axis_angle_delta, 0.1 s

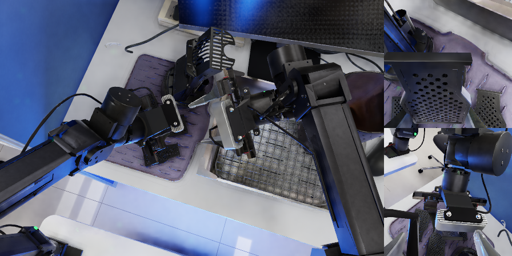R 341 35 231, -36 84 -40, 72 52 45, 69. L 355 138 92, 51 -37 -78, -78 -59 -23, 51. Camera 165 -1 771, 28 9 -96, 29 -96 -1

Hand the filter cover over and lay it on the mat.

right position: 0.1 -0.3 -0.2; rotation: -0.23 0.66 0.71 0.3; gripper: 7.0
left position: -0.6 1.9 -1.9; rotation: 0.56 0.79 0.26 11.4; gripper: 3.6
